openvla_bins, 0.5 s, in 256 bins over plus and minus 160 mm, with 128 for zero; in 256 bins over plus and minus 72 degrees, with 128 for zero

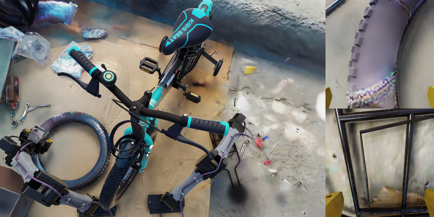R 339 162 1343, -9 30 95, 22 94 -27, 78. L -644 146 1185, 3 -37 93, 85 50 17, 93. Camera 1309, 13 -27 -95

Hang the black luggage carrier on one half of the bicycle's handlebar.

127 130 137 128 127 128 211 127 128 140 128 128 128 255
